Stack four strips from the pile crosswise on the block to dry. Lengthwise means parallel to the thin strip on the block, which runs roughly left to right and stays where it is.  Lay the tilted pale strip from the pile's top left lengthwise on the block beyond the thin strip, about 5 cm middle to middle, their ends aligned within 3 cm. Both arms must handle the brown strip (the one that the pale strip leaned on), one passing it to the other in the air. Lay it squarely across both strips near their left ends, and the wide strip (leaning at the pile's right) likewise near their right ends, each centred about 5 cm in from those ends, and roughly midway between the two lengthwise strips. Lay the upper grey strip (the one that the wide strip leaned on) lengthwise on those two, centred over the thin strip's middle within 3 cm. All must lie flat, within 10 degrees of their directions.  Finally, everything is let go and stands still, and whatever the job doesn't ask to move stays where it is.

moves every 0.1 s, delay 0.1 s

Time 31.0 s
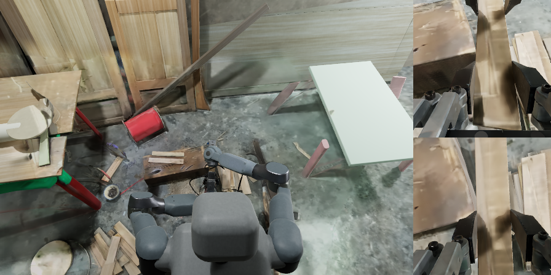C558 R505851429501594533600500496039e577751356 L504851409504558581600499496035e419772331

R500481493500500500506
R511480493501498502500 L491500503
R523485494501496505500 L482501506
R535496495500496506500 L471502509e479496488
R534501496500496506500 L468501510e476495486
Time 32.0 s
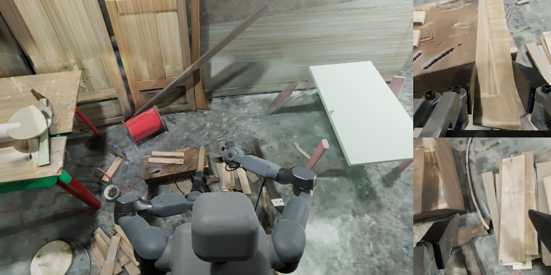C558 R524847426486593535599513504074e602747347 L484854413505558581600498495035e405768325

R514511493499498502500 L478500509
R515515492500498504500 L472501510501500499490
R526520490500499502500 L459502512e481493485
R515514491e509495495 L474501509e488497489
R512513492499498502500e508495496 L476503507
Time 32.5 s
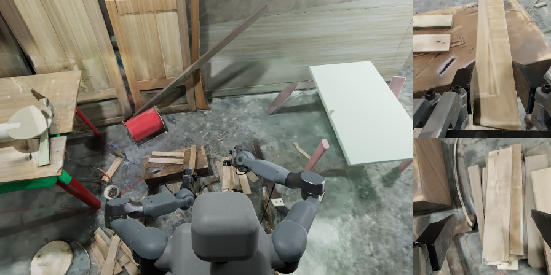C558 R532853423481592534598518507077e610747342 L471855417505557582600498495035e397764320

R515514493500497503500 L472503508
R525519493500498502500 L458504510500500500490
R516515492 L474501508
R515514493499499502500 L474500509
R516516493500498503500 L473501511
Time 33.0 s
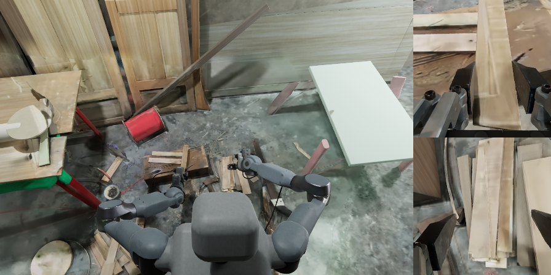C558 R538858420475591534597523511077e615746338 L458857420507558581600497493035e392760316

R527522490499499502500 L459502513e490496488
R517515492 L473500509e494499490
R516514494500499501500 L474502507
R516516493500498503500 L471504508500500499490
R526522489499499502500e507499493 L458504511
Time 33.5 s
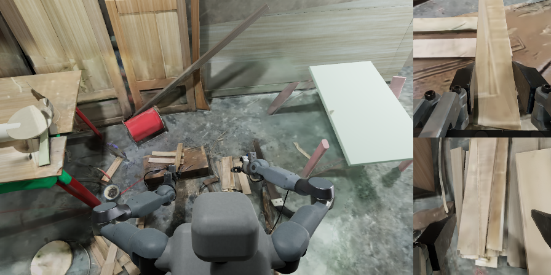C558 R545864418468589533595528514077e618747335 L446858424508558581600496493035e388758313

R519515493e504498497 L472502507
R516514494500499501500 L475501507
R516514495501498503500 L471502510
R525520491499498502500 L459502512501499500490
R519516492 L471500509e497500494
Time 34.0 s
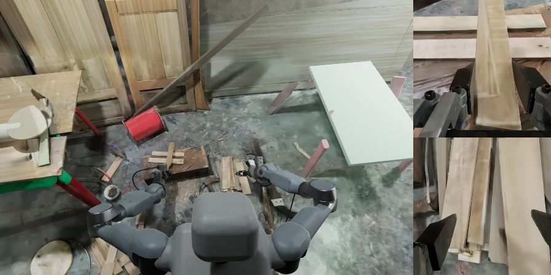C558 R553871414463587533593533517077e620748332 L431860427509558581600496493035e386756311

R517514494500499501500 L477500508e498502495
R515514493 L480502506
R519516492499499501500 L477502506
R514512493 L480501504
R511509496 L487500504
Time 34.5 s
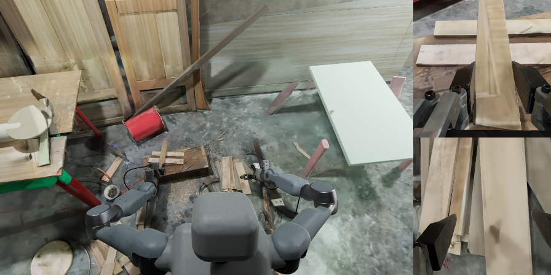C558 R560877412459586531591536519077e621749330 L420861430508557582600496493035e385756309

R507507496500500501500 L489500504
R506506496 L491500504
R508507496 L490499504
R507506496499499500500 L491499504
R507506496 L490498505
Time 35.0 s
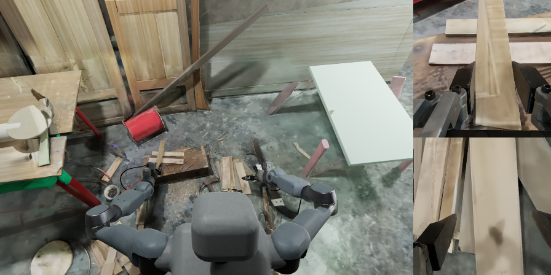C558 R562879411458585532591538520077e621750330 L416862431508557582600496493035e385756309

R506507496 L490498505
R503506496 L493498504
R502504497 L496498503
R501502497 L498497503
R501502497 L498497503
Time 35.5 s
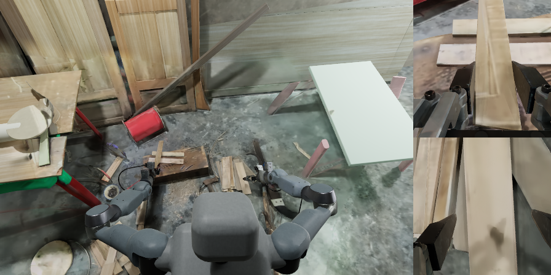C558 R564881411458585531590538520077e621751330 L414862432508557582600496493035e385756309

R501502497 L498498502
R501502497
R501502498
hold
hold
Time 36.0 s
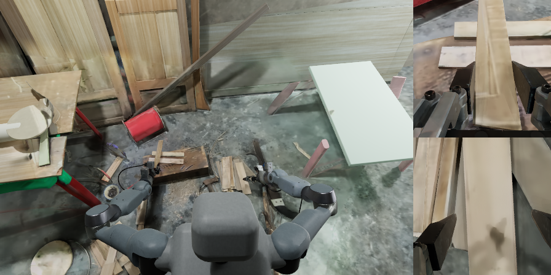C558 R564881410458585531590538520077e620751330 L413861432508557582600496493035e385756309

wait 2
R495509504 L495510501
R490518509 L491520503
R487520508 L491523501
R491519506 L494521498
R494517504 L498513498
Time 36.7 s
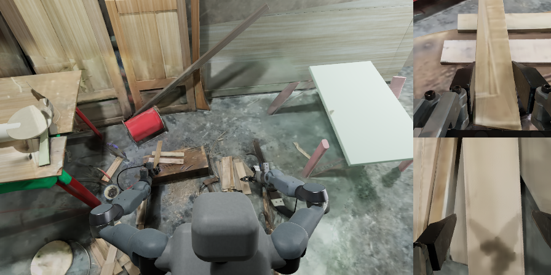C558 R560888413458585530590538520077e615756332 L411867434508556582600496493035e388759311

R493515502 L500507497
R497508502 L501502498500500499516
R500503501 L501502498500500499516
R501500501501500501460 L500502498500500500513
R499500501500500501460 L500502498
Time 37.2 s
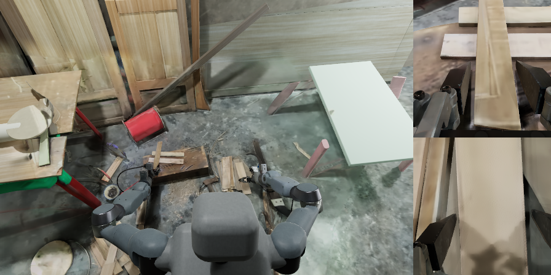C558 R558892413458585531590538520072e610760334 L411869434508556582600495494047e388760311

R500500500500500500460 L501489494
R500500500500500500460 L500475490
R501493500500500500460 L513471488500501500540
R502487500500500500460 L527473488500501499540
R501486502 L531481490500501498528
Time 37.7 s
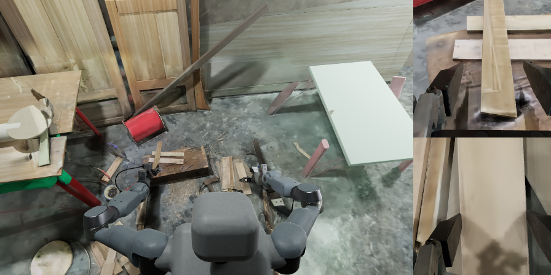C558 R559891413458585531590537520063e611759333 L411861429506557582600497495070e383755307

R498482502 L531488490500501499510e497501492
R497478501 L535493489e501505494
R498474503e516489492 L540495487
R496482503e510495494 L528497491
R493482503 L527497491500500500500
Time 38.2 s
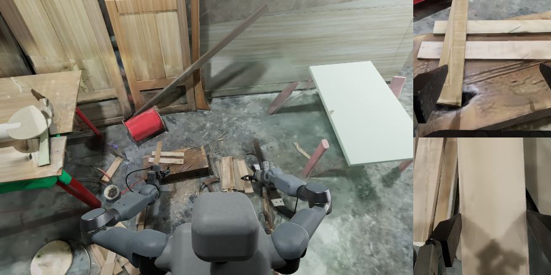C558 R560883413458585531591537520063e617753331 L426856424507557582600496494089e382754305

R491479500500501500490 L530497488
R490472503500501499490 L543497486
R490480503 L528498490
R483484504501501499490 L526498490
R480485503500503497490 L530497488
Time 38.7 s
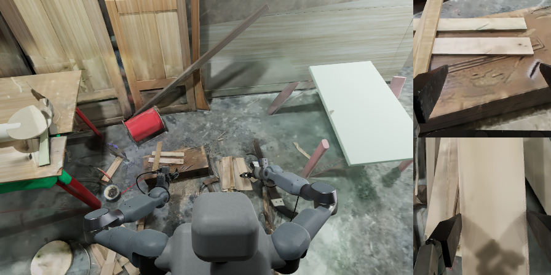C558 R558874414461587531592535518063e621749330 L438854420506557582600497495089e384757306

R470480504500502497490 L542497486
R478485504 L527498490e506511498
R476488503501500498490 L525498490499500500500e507512497
R477490503500503495490 L528496489
R465485504500502496490 L542494487
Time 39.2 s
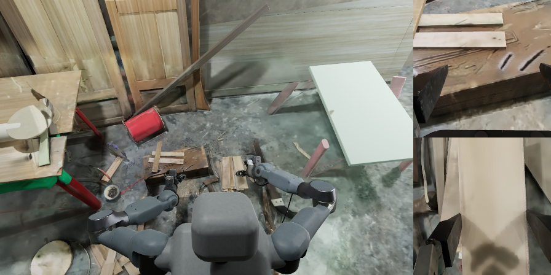C558 R549869414470590532595527514063e619749333 L451853415504557582600498496089e387761306

R474488504 L526496491
R478489504501501498490 L525498490
R478490504500503495490 L529497489
R464485505500503496490 L541496486499501500500
R475489505 L526497490
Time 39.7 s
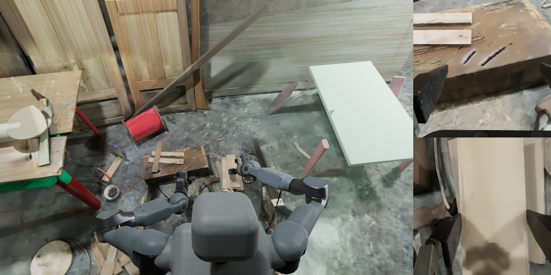C558 R537865416479592533598519509063e613750338 L466850410504557582600498496089e392767308

R479490504501501498490 L525497491e511514498
R479490504500503495490 L529497489e516518498
R465486505500502496490 L540496485
R476489505 L524496491
R481491505501502497490 L523497491500500500500
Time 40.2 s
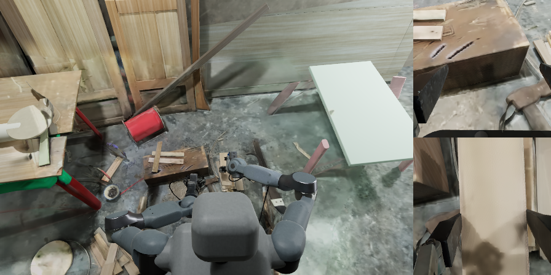C558 R525860417486593533599513506063e603752344 L480849405504558582600498496089e399774309

R480490506500504494490 L528496489
R466487505500503496490 L539496485
R480490506 L524498490
R485492505500502497490 L520499492499500500500e514511499
R484492505500503496490 L518498493e515512498
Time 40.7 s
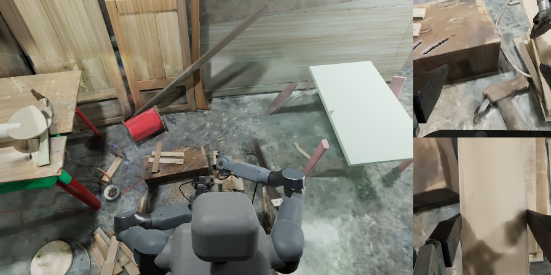C558 R516857418495594533600504501063e592753349 L492847400504558582600499496089e407779311

R475490505501502497490 L521497493
R484492504501502497490 L514498495
R490494504e488505501 L510499496
R492495504500501499490e491505500 L508501496
R493498502 L508501496
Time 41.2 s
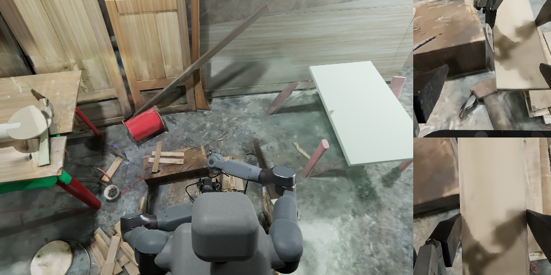C558 R509854420502594534600499498063e583754353 L499845398503558582600498497089e412783311

R491498501500501500490 L508500496
R494498501500501499490 L507500496
R493497501 L507500496e508507494
R492497501500501499490 L508500496e509508493
R495497502 L505501497
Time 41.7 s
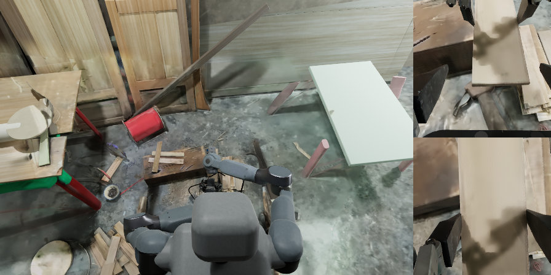C558 R506853420504594533600496497063e580755353 L503845396503558582600499497089e415785310

R496497502
R500498503
R499498502
hold
hold
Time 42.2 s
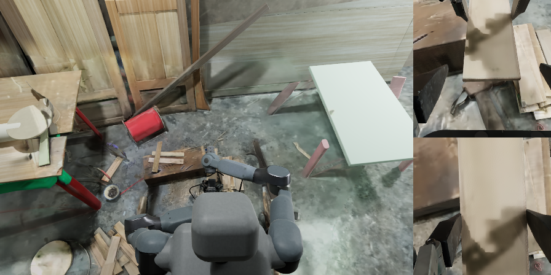C558 R505852420505594533600496496063e578755354 L504845396504558581600499497089e416786309

hold
L499507504500500500492
L499513508500500500492
L499516510500500500494
L500515511
L499508508
L499502504
